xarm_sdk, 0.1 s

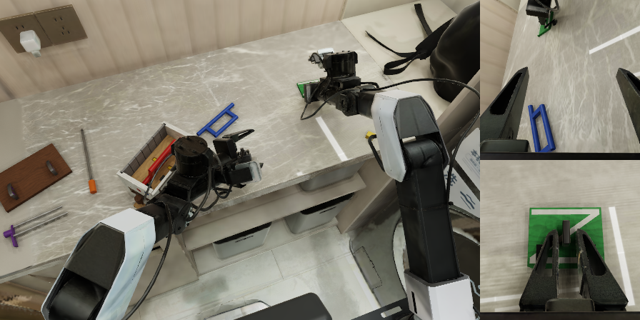R 624 -388 17, 78 -6 -62, -8 -100 0, 17. L 435 -137 91, 39 -88 -27, -67 -7 -74, 79. Camera 81 10 675, 49 -16 -85, -31 -95 0
right.set_servo_cartesian([624.4, -388.0, 17.3, -179.6, -51.5, -4.9])
right.set_gripper_position(145)
left.set_servo_cartesian([435.0, -137.3, 91.0, -110.0, -37.8, -143.6])
left.set_gripper_position(661)

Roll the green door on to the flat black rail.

right.set_servo_cartesian([627.4, -387.1, 17.4, -179.7, -52.4, -4.5])
right.set_gripper_position(124)
left.set_servo_cartesian([436.9, -136.1, 91.2, -110.1, -37.8, -143.0])
left.set_gripper_position(655)
